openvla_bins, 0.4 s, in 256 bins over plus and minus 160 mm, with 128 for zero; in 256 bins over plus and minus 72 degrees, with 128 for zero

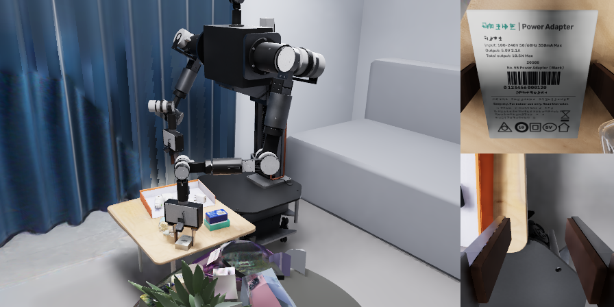R -282 48 2105, 1 94 35, -55 -28 78, 33. L -178 342 1626, 0 94 34, -94 -11 31, 67. Base. Camera 898, 0 -94 -34

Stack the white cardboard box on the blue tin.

128 128 128 128 128 128 118 129 128 128 128 128 128 181 128 128 128
